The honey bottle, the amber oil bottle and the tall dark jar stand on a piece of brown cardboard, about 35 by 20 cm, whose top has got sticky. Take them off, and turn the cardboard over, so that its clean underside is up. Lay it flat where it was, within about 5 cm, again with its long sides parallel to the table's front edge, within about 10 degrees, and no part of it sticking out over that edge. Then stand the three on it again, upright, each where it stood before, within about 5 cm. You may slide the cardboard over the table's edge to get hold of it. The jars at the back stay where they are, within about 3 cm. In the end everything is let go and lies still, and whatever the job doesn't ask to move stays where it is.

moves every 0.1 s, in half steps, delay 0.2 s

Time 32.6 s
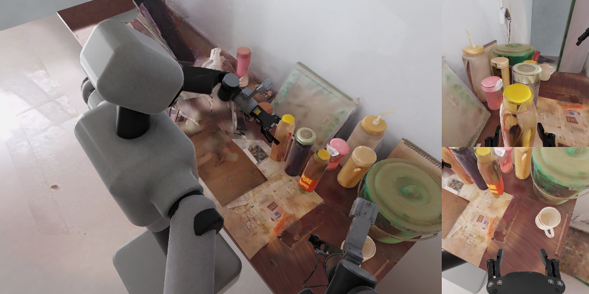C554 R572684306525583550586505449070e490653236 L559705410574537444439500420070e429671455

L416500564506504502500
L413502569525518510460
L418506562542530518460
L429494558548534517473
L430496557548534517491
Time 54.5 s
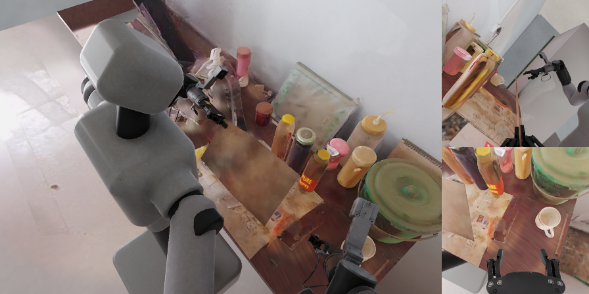C554 R572684306525583550586505449070e490653236 L509699413558503419445428458002e408644463

L514566498479502542499
L517568508477498538499e545540497
L513562510482498529499e535542494
L513548510485498522499
L508526503493500512521
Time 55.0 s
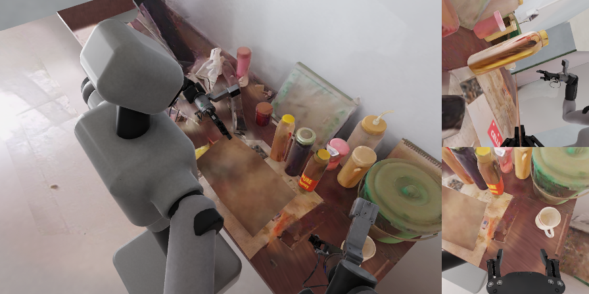C554 R572684306525583550586505449070e490653236 L513715413554510417478406475002e419649463

L503510500498500503521
L500504500500500500516
L500504500
L500510500506500505500
L500516500511500511500
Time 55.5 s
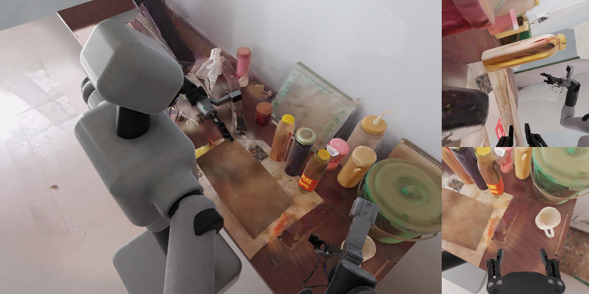C554 R572684306525583550586505449070e490653236 L514719414554510416486403480022e423652463

L499518502518498519500
L499526504526496525500e476478504
L499524504527498527500e479478504
L503520505527498524500
L505512504522498517500
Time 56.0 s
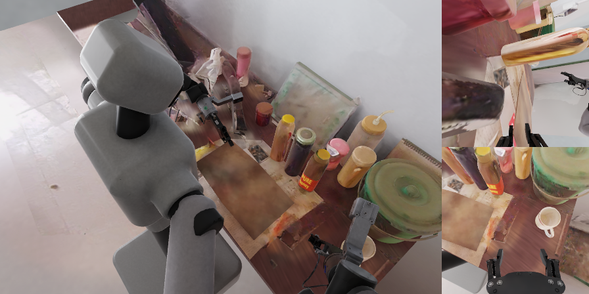C554 R572684306525583550586505449070e490653236 L513727414551533421503407463022e421649464

L502506501514500511500
L500502500506500505500
hold
hold
hold
